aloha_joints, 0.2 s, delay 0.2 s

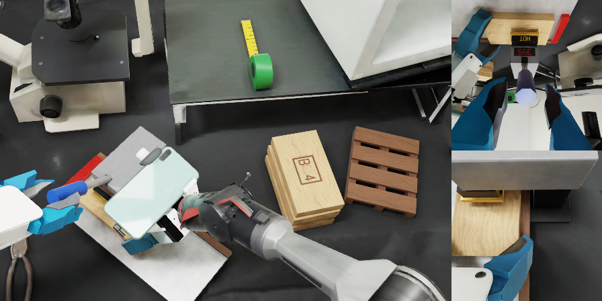R joints 40 105 -70 12 26 120, 373 44 42, 40 39 -83, 69 -73 0, 97. L joints 18 75 -67 -42 65 27, 376 166 205, 54 -52 -66, 69 72 1, 40. Camera 3 5 918, 50 -12 -85, -15 -99 6
[0.306, 1.306, -1.174, -0.732, 1.129, 0.470, 0.32, 0.689, 1.838, -1.229, 0.217, 0.461, 2.095, 0.76]

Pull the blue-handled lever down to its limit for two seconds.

[0.306, 1.306, -1.174, -0.732, 1.129, 0.470, 0.33, 0.688, 1.907, -1.328, 0.179, 0.460, 2.147, 0.59]
